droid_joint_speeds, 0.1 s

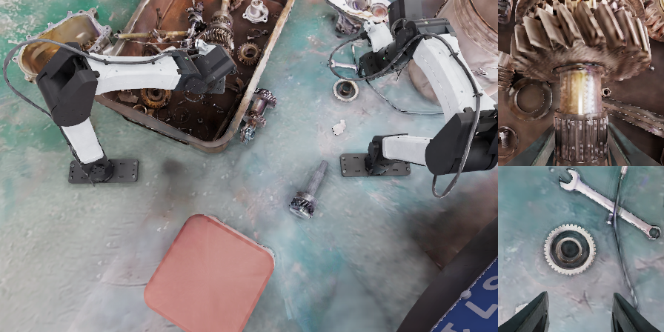R joints 5 67 54 -61 -5 -14, 236 -368 136, 28 10 -96, 34 -94 0, 47. L joints -61 107 70 -32 -26 -48, 265 78 62, 54 -7 -84, -13 -99 0, 36. Camera -240 -30 894, 27 0 -96, -2 -100 -1

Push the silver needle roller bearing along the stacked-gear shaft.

[0.00, 0.00, 0.00, 0.00, 0.00, 0.00, 0.54, 0.04, 0.08, 0.15, -0.10, 0.08, 0.03, 0.69]
